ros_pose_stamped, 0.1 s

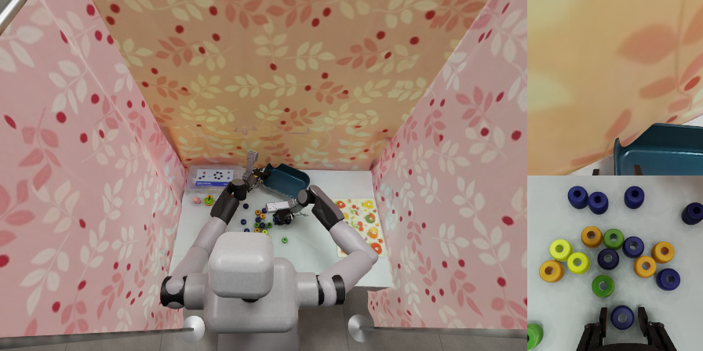R 374 -101 18, -8 50 -86, 99 17 0, 37. L 628 -48 59, 68 -47 -56, -44 -88 20, 42. Camera -90 -34 1338, 47 0 -88, -1 -100 0
right_pose: {position: {x: 0.3737, y: -0.1014, z: 0.0176}, orientation: {x: -0.623, y: -0.737, z: -0.168, w: 0.199}}
right_gripper: {position: 0.0369}
left_pose: {position: {x: 0.6282, y: -0.0476, z: 0.0591}, orientation: {x: 0.870, y: -0.159, z: 0.426, w: 0.191}}
left_gripper: {position: 0.0420}

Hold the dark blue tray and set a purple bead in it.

right_pose: {position: {x: 0.3734, y: -0.1001, z: 0.0173}, orientation: {x: -0.622, y: -0.738, z: -0.168, w: 0.199}}
right_gripper: {position: 0.0346}
left_pose: {position: {x: 0.6285, y: -0.0479, z: 0.0599}, orientation: {x: 0.870, y: -0.159, z: 0.426, w: 0.191}}
left_gripper: {position: 0.0371}
